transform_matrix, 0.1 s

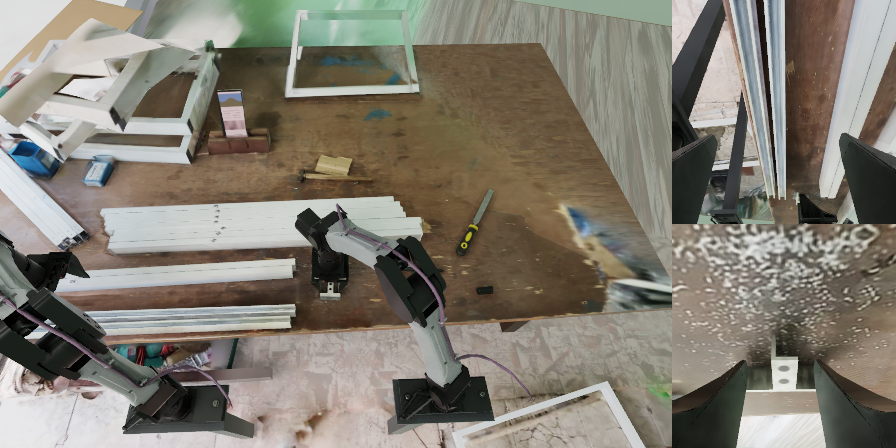R 278 -47 16, -1 0 -100, -6 -100 0, 46. L 213 522 177, 1 0 -100, 100 1 1, 85. Camera -120 -45 978, 53 -2 -85, -3 -100 1
right matrix: 0.998 -0.057 -0.007 0.278 -0.057 -0.998 -0.002 -0.047 -0.007 0.002 -1.000 0.016; gripper: 0.046
left matrix: -0.007 1.000 0.014 0.213 1.000 0.007 0.005 0.522 0.004 0.014 -1.000 0.177; gripper: 0.085

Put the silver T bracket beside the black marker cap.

right matrix: 0.998 -0.056 -0.010 0.278 -0.056 -0.998 -0.007 -0.048 -0.009 0.007 -1.000 0.007
left matrix: -0.007 1.000 0.014 0.213 1.000 0.007 0.005 0.522 0.005 0.014 -1.000 0.177; gripper: 0.087
